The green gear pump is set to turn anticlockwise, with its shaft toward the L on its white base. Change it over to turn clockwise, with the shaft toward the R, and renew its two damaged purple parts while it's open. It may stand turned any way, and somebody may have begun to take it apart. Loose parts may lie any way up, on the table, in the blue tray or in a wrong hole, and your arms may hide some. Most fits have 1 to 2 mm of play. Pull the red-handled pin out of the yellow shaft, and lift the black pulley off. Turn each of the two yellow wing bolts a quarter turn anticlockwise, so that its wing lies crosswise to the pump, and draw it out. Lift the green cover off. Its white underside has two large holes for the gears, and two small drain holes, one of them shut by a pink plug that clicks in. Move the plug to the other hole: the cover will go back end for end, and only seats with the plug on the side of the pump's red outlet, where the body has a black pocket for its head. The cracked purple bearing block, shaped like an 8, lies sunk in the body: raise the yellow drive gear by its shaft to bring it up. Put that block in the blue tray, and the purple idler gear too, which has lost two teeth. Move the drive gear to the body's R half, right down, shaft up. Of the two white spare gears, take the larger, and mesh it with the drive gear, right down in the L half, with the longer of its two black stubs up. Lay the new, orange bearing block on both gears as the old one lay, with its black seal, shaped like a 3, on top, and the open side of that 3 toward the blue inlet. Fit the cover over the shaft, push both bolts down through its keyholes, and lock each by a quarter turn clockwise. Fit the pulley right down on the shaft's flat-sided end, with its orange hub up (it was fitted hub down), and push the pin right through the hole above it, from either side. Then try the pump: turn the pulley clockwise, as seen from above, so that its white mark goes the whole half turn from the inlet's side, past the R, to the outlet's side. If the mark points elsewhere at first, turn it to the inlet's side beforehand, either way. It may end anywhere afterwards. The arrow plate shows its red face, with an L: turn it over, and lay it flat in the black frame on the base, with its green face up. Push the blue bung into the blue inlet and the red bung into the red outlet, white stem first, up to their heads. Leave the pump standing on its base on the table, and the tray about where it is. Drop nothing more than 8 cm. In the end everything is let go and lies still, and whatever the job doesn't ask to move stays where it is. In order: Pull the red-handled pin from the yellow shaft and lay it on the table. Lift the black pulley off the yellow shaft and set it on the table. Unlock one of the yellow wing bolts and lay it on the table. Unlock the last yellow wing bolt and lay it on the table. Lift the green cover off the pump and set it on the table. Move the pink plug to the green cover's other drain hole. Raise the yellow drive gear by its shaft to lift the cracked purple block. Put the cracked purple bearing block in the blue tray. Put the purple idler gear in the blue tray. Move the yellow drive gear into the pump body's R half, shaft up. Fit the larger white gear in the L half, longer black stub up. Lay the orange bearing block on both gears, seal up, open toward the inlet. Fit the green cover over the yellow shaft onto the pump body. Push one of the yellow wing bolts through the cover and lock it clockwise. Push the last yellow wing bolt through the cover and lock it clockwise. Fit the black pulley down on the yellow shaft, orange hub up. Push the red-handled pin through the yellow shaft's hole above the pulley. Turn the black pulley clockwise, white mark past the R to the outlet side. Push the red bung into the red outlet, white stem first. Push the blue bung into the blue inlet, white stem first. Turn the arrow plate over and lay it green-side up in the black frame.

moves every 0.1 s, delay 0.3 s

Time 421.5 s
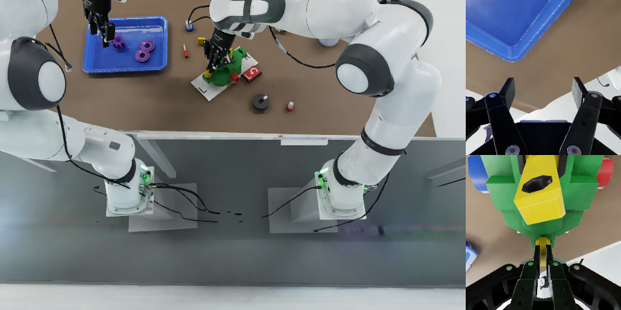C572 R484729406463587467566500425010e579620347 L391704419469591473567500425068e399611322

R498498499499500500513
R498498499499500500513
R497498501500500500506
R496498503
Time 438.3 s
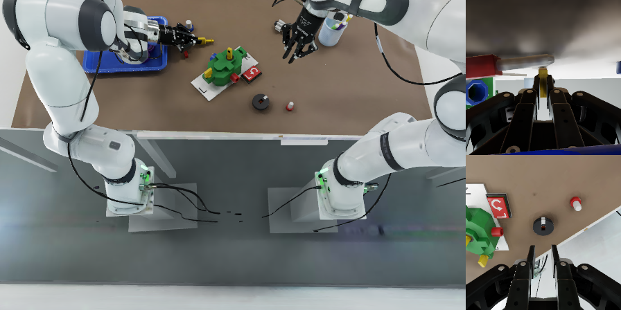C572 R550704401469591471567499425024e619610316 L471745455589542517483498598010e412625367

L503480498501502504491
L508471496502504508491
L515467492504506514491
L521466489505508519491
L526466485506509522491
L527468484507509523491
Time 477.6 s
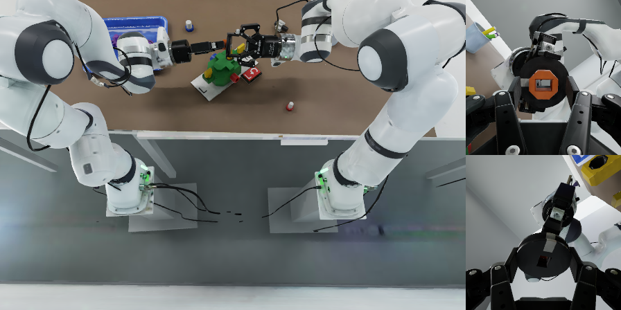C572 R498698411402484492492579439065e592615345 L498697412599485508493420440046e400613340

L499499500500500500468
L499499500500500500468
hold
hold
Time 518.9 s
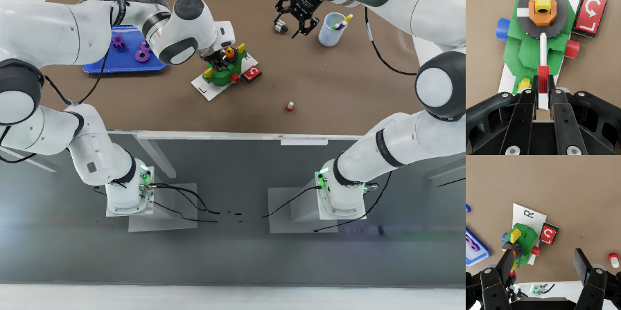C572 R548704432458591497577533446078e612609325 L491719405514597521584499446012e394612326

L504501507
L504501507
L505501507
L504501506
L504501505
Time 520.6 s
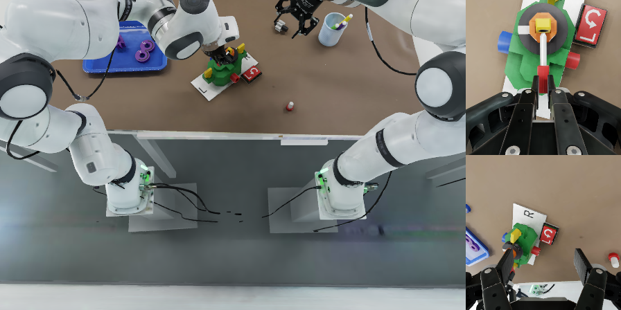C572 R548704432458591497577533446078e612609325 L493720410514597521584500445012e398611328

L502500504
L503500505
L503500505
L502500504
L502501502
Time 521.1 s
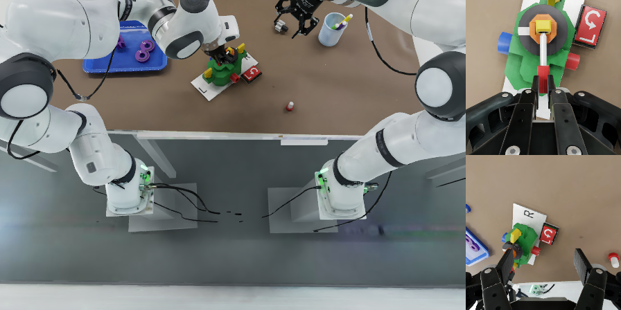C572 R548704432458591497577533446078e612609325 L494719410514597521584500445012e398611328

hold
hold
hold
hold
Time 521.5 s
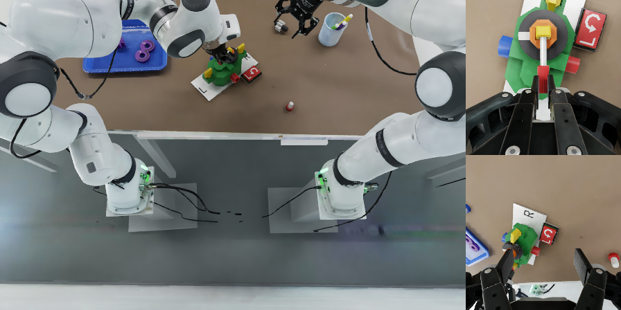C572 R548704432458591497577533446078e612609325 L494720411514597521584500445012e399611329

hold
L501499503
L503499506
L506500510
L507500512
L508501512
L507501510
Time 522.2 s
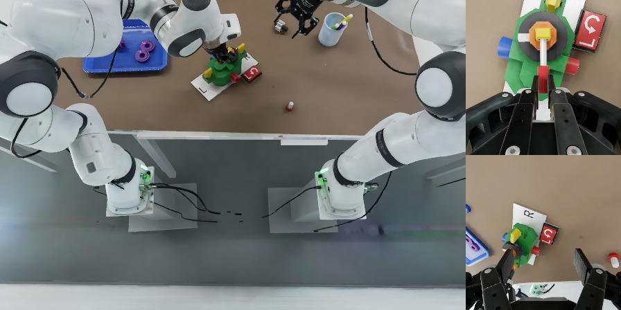C572 R548704432458591497577533446078e612609325 L495719412514597521584500445012e401611330

L506501509
L505500509
L504500507
L503500506
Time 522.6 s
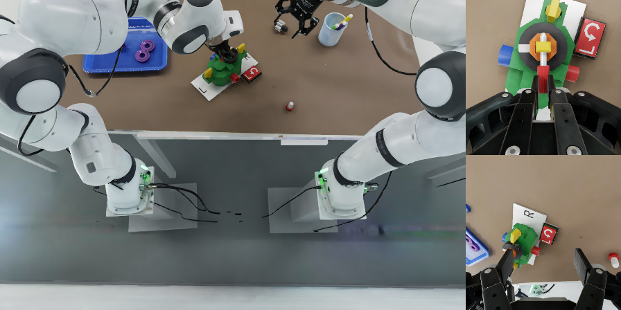C572 R548704432458591497577533446078e612609325 L497720415514597521584500445012e403612331

L503500505
L502500504
L501500502
L501501501
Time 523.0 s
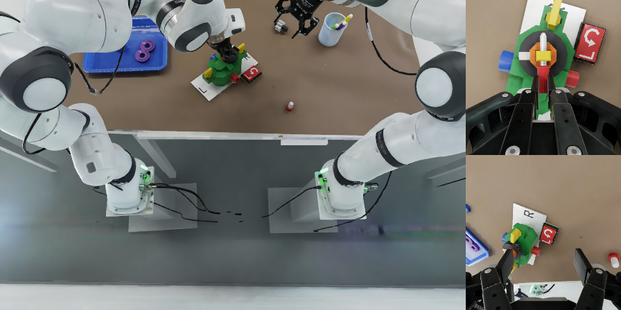C572 R548704432458591497577533446078e612609325 L498719417513597521584500445012e405612332

hold
hold
hold
hold
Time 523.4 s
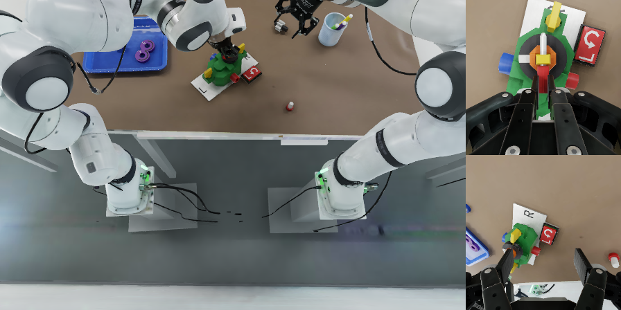C572 R548704432458591497577533446078e612609325 L498720417513597521584500445012e406612332

L500500501500500500514
L500500501500500500513
L500500500500500500513
hold
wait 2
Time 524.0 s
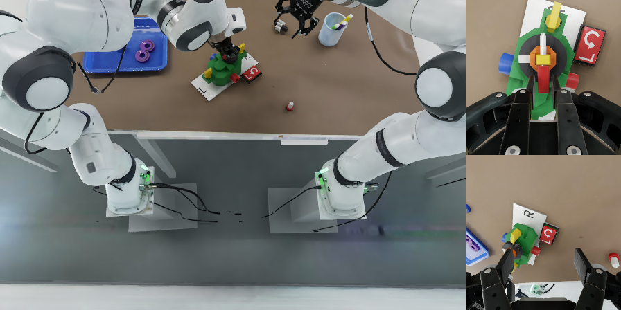C572 R548704432458591497577533446078e612609325 L498720418513597521584500445025e406612332

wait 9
R499500500501498500480 L499496499
R498500500502496500480 L498491498
R495500499504491499480 L497480496
R493500499505487499495 L495470493
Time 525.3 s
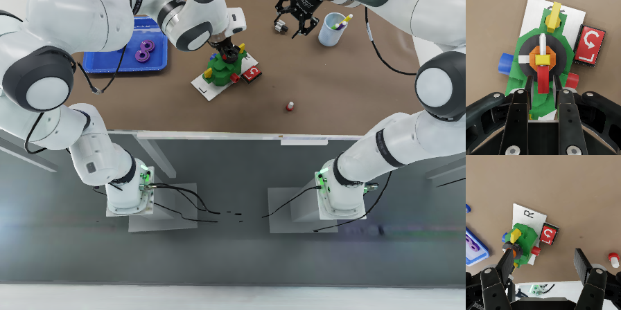C572 R548704432458591497577533446078e612609325 L498720418513597521584500445025e406612332

R491501499507483498500 L481464492
R491501500508481497500 L469460490
R493501502507483496500 L464464490
R494501504507484496500 L453473495
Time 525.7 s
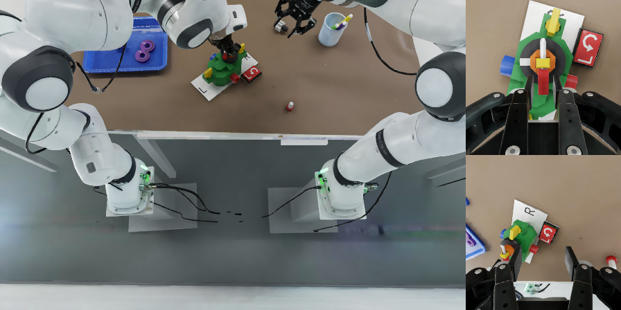C572 R546704430458591496582536456058e612609325 L499716418513597521584500446025e404612331

R494501505507484495500 L445483498
R494502506507483495500 L439491499
R495502506506486495500 L448495497
R495503507505486495500 L448494497
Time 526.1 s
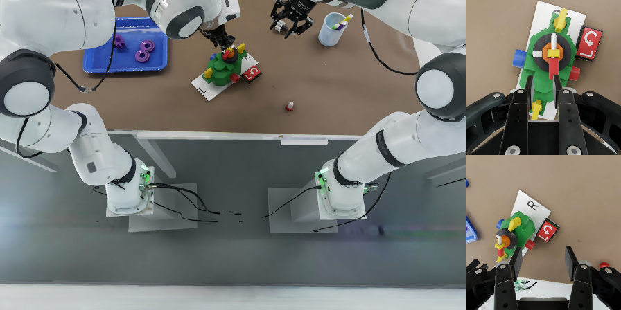C572 R543704429459591495588538472058e612609325 L491707419514597520584499446025e397612328

R494503507506485495500 L447493497
R493503507506484495500 L443492498
R495503506505487495500 L451492497
R495503506505486494500 L450492496
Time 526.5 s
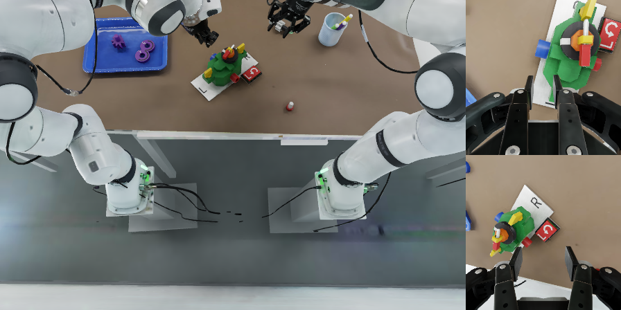C572 R541704429461592495592538487058e612609326 L478707421514597519584498446025e389612324

R494503506505485494500 L448492496
R493503506506483494500 L443492497
R495503506504486495500 L453493496
R493503505505483495500 L452492496
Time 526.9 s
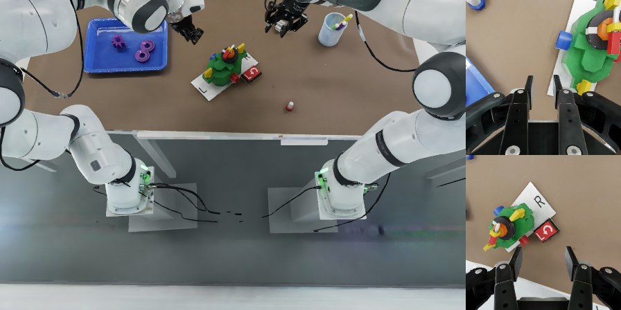C572 R539705429463593494593537501058e611610327 L466707423514597519584498446025e383613321

R492503505506480494500 L450492496
R494502504505483494500 L458493495502501502500
R492502504506481494500 L464493494
R491503503506478494500 L471493492
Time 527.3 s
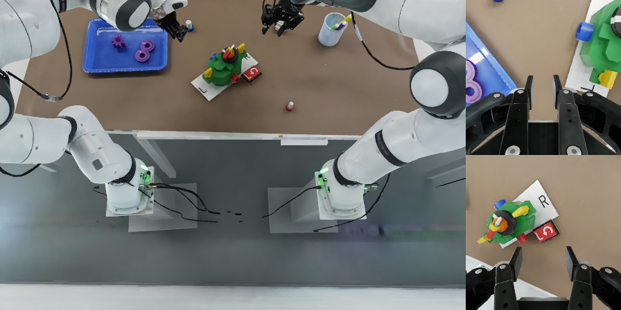C572 R536705429465594494592535518058e609610328 L455706425515597519584498446025e378615317

R490503503507474494500 L478494492502500502500
R488503503507472494500 L483495492502500502500
R488503503507472493500 L486495492503500502500
R488503504507472493500 L487495492503501502500
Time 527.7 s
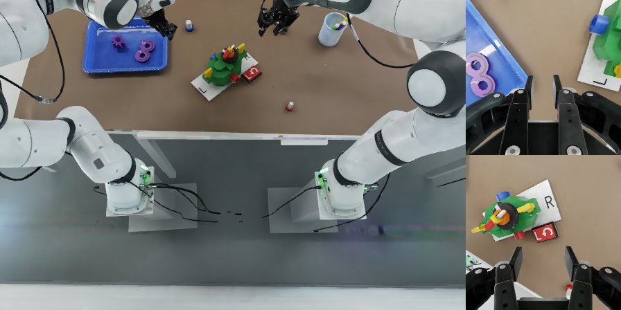C572 R534705428468595494588532536058e608610329 L448705426515597518584498446025e376616315

R488503504507472493500 L487495492503501502500
R488503504507472493500 L488494492503501502500
R488503504507472493500 L488494492503500502500
R488503503506471493500 L488494492503500502500
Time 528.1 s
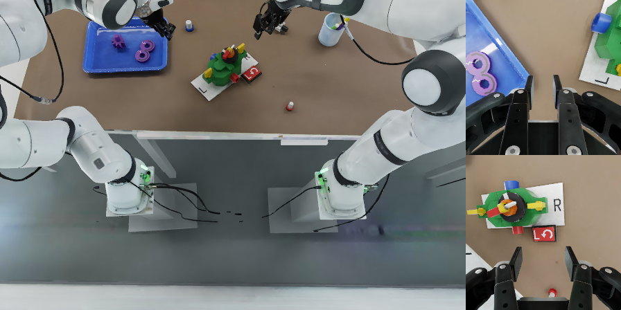C572 R529705427472596494575526561058e606610330 L447706426515597518584498446025e375616315

R488503503506471494500 L488494492503500502500
R488503504506471494500 L488494492503500502500
R488503504506472493500 L488494492503500502500
R488503504506472493500 L490494492
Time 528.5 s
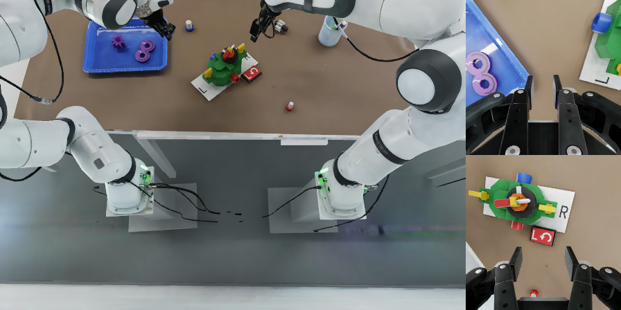C572 R525706427476597494556518581058e603610332 L447706426514597518584498446025e375616314

R487503504505472493500 L493494493
R487503504505471493500 L497495495
R488503504505471493500 L500497498
R488503504505471493500
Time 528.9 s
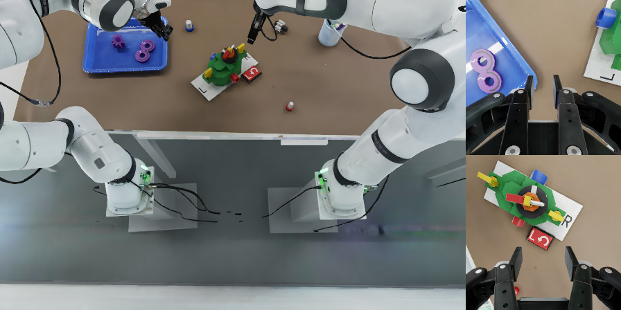C572 R520706426480598495528511596058e600611333 L444705425513597520583501445025e373617312

R488503504505472493500 L502501502
R487503504505472493500 L502502503
R487503504505472493500 L502502503
R487503504504471493500 L501502503
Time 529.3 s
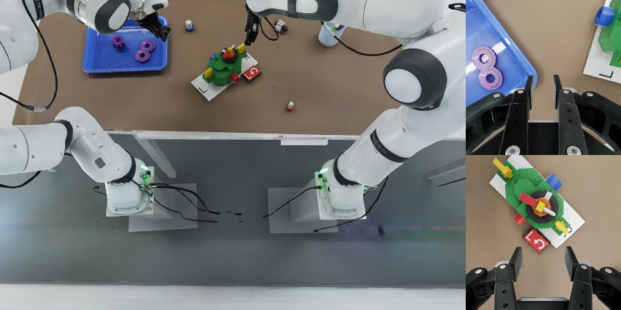C572 R516706425484599495503505600058e597611335 L444704423514597521583500445025e372618310

R488503504504471493500 L501502503
R488503505504471493500 L501501504
R488503505504471493500 L501501504
R487503504504472493500 L501501504
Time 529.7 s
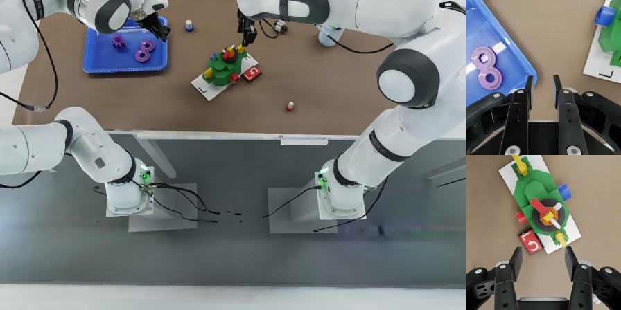C572 R511707424488599496471500596058e594612336 L444704423513597521583500445025e372618310

R487503504504472493500 L502501504
R487503504504472493500 L502501504
R487504504503471493500 L502501504
R487504505503471493500 L502501504
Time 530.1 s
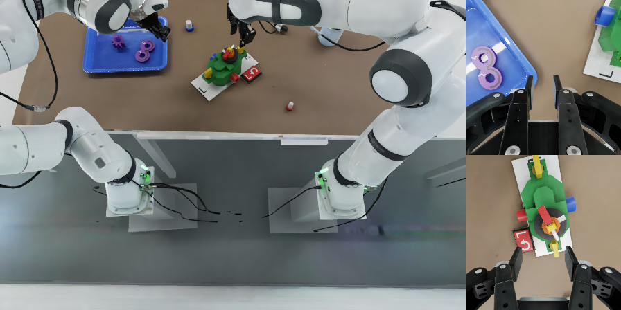C572 R507707423492600498445497584058e591613337 L444704423513597521584500445025e372618310

R490507506503476493500 L502501504
R492510506503482493500 L502501504
R495512506502486494500 L502501504
R497511506502490494500 L501501504
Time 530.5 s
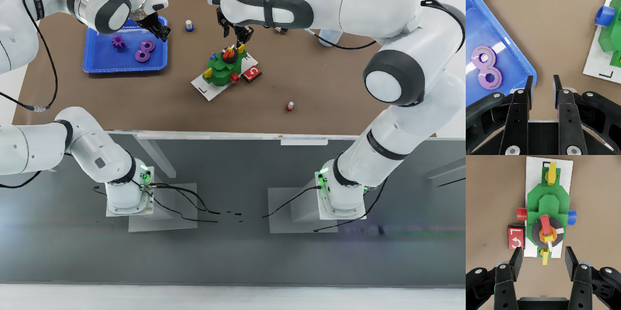C572 R503707422494600499426496567058e589614338 L444704423513597521584500445025e372618310

R498510507501493495500 L501501504
R499510508502496496500 L501501504
R499511508502497496500 L501501504
R499511508502498497500 L501501504
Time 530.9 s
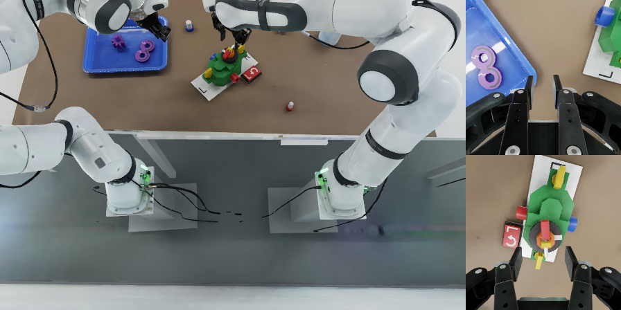C572 R501710422497600499417498556058e586615340 L444704423513597521584500446025e372618310

R499509508502498497500 L501501504
R499507508502498497500 L501501503
R499505508502498497500 L501501502
R499504508502498498500 L502501501
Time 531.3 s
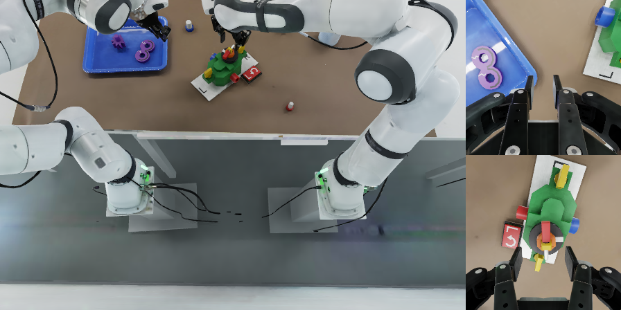C572 R501712422498600499417499556058e586615340 L444704423513597521584500446025e372618310

R499504508502499498500
R499504508502499498500
R499504508502499498500 L502500499
R499504508502499498500 L502499499
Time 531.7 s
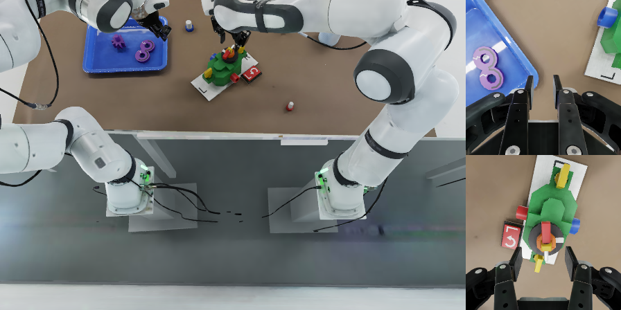C572 R501713422498600499417499555058e585615340 L444704424512597521584501446025e373617311

R499504508502499498500 L502499499
R499504508502499498500 L502499499
R499503507502499498500 L502500499
R499502506
R499501504
R500500503
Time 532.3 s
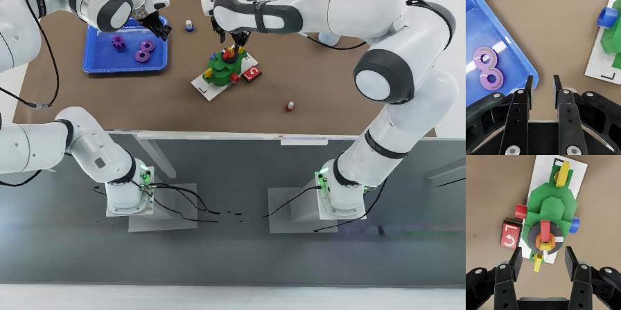C572 R501713423499600500416499555058e585616341 L444704424512597521584501446025e373617311

R500499503
R500499503
R500499503
R500499503
